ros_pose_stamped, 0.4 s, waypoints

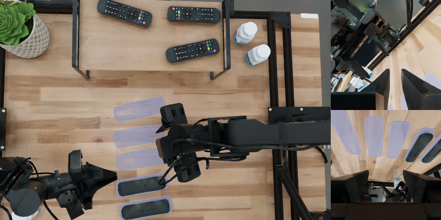R -39 -52 144, -14 55 -82, -97 -24 1, 66. L -114 79 163, 12 -99 -10, -66 0 -75, 11. Camera -1 3 851, 8 -9 -99, -1 -100 9
right_pose: {position: {x: -0.0391, y: -0.0522, z: 0.1442}, orientation: {x: -0.751, y: 0.589, z: 0.238, w: 0.181}}
right_gripper: {position: 0.0658}
left_pose: {position: {x: -0.1145, y: 0.0788, z: 0.1626}, orientation: {x: 0.301, y: -0.678, z: 0.641, w: 0.196}}
left_gripper: {position: 0.0114}

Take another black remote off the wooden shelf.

right_pose: {position: {x: -0.0027, y: -0.0617, z: 0.1743}, orientation: {x: -0.756, y: 0.577, z: 0.247, w: 0.184}}
right_gripper: {position: 0.0667}
left_pose: {position: {x: -0.0955, y: 0.0748, z: 0.1884}, orientation: {x: 0.162, y: -0.669, z: 0.708, w: 0.155}}
left_gripper: {position: 0.0649}
